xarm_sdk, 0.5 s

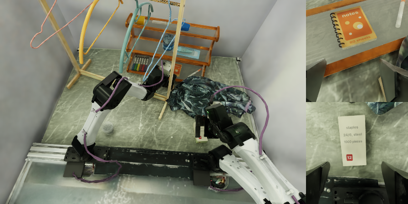R 131 -260 96, 54 4 -84, 8 -100 0, 85. L 487 -74 54, 84 -49 -23, -50 -86 -1, 87. Camera -181 -15 841, 52 2 -85, 6 -100 1
right.set_servo_cartesian([131.4, -260.2, 95.7, -179.7, -32.9, 4.2])
right.set_gripper_position(835)
left.set_servo_cartesian([486.8, -73.6, 54.2, -177.1, -76.9, -33.2])
left.set_gripper_position(850)

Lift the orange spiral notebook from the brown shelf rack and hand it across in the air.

right.set_gripper_position(846)
left.set_servo_cartesian([499.5, -89.4, 59.7, -182.2, -78.2, -26.2])
